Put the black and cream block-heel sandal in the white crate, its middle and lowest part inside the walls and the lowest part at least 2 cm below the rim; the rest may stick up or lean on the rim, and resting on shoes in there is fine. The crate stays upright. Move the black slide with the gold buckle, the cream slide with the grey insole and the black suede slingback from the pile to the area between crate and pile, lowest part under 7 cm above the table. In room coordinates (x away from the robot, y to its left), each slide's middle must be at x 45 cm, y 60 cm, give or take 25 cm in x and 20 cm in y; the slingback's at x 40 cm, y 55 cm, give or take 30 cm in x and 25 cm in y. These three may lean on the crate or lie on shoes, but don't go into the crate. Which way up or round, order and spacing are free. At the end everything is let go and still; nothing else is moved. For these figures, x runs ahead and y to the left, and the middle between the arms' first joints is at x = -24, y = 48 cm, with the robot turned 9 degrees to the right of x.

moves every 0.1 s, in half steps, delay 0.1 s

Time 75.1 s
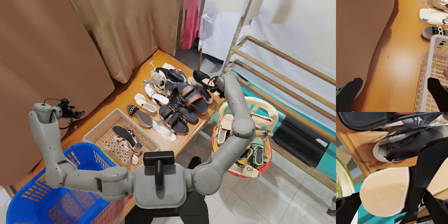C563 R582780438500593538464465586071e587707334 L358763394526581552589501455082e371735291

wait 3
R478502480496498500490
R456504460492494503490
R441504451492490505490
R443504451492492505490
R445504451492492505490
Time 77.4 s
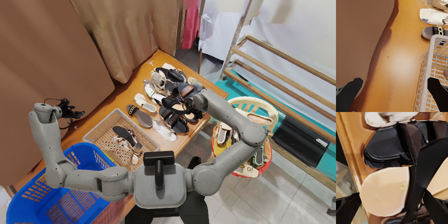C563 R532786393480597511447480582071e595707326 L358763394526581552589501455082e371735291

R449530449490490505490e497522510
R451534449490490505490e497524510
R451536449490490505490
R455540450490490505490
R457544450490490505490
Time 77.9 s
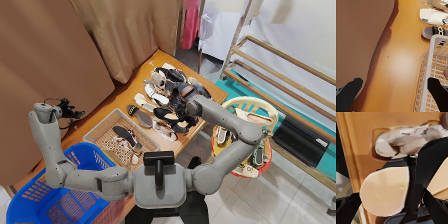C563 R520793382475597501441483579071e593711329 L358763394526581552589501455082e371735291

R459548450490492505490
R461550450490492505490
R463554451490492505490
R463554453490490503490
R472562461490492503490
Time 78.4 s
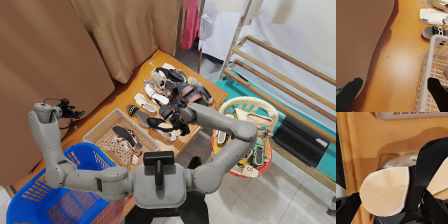C563 R510805371471595493437486576071e591716332 L358763394526581552589501455082e371735291

R481564472494496503490e487540513
R490560479496498500490e491540509
R488544483
R493536489
R497532492
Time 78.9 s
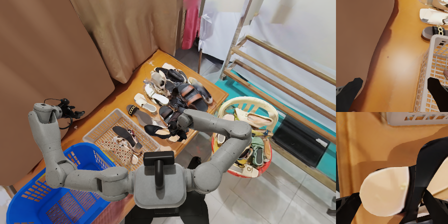C563 R506818366469595489434488574071e588722335 L358763394526581552589501455082e371735291

R499528494
R498524496
R500520496
R499518494
R499518494
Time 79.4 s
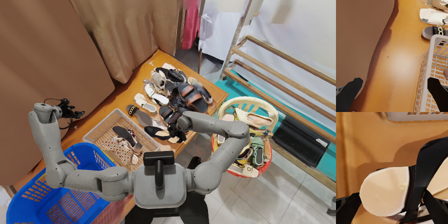C563 R505823365469594489434487574071e586725336 L358763394526581552589501455082e371735291

R499520494
R501518494
R501512494
R501506494
R502504496
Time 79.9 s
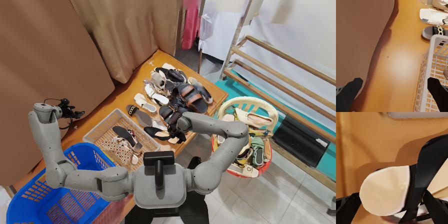C563 R505826365469594489434488574071e586726337 L358763394526581552589501455082e371735291

R502504496
R502504496
R500502496
hold
hold
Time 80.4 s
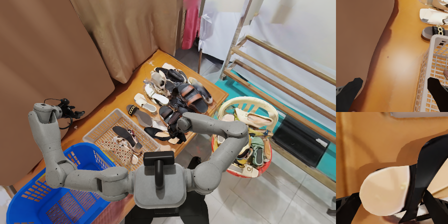C563 R505826365470595488434488574071e586726337 L358763394526581552589501455082e371735291

R500500498498498500514
R500500500498498500512
R500500502500500500510
hold
hold
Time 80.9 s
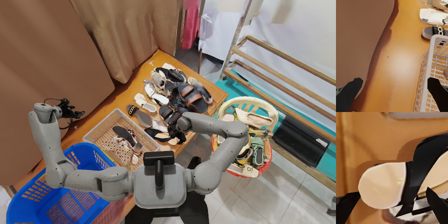C563 R505826365470594488434488574081e586726337 L358763394526581552589501455082e371735291

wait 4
R508478503
R515454505
R517428508
R519416506502502500500
R519410506
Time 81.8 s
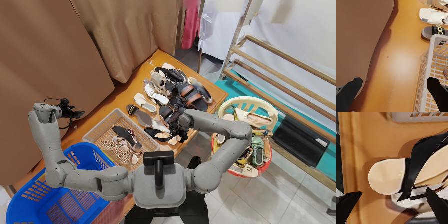C563 R509816365470595487434489574081e589722334 L358763394526581552589501455082e371735291

R517408504
R513420505
R511430505e518492478
R506462501e511502487
R500488502
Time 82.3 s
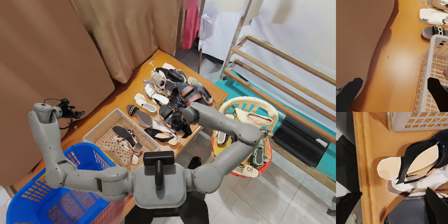C563 R513797366470595488434488575081e594716328 L358763394526581552589501455082e371735291

hold
hold
hold
hold
hold
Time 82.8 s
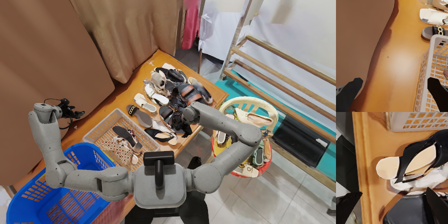C563 R513796366470595489434488575081e595716328 L358763394526581552589501455082e371735291

hold
hold
hold
hold
hold
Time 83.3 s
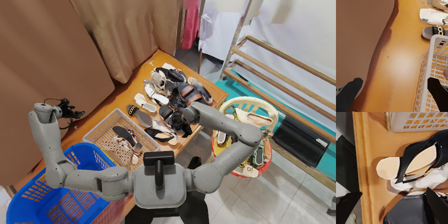C563 R513796366470595489434488575081e595716328 L358763394526581552589501455082e371735291

hold
hold
hold
hold
hold
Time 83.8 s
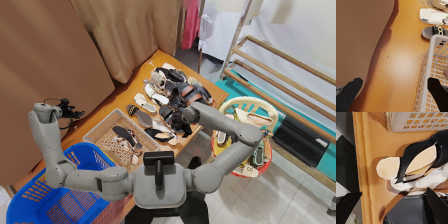C563 R513796366470595489434488575081e595716328 L358763394526581552589501455082e371735291

done
